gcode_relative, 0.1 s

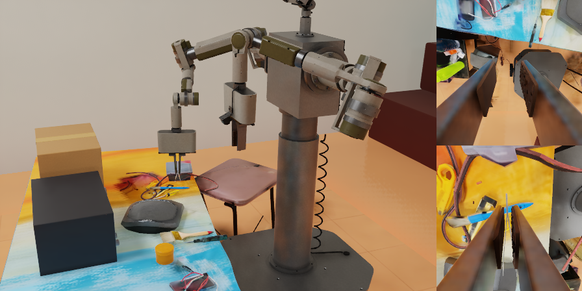R 440 -194 83, 0 0 -100, -96 30 0, 7. L 409 378 388, -1 -2 -100, 2 -100 2, 26. Camera 946 1677 894, -32 -88 -34, -94 34 0

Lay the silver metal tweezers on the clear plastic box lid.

T1 G91 G1 X-2.5 Y-30.4 Z-0.7 A0.2 B0.0 C2.4 S0.0
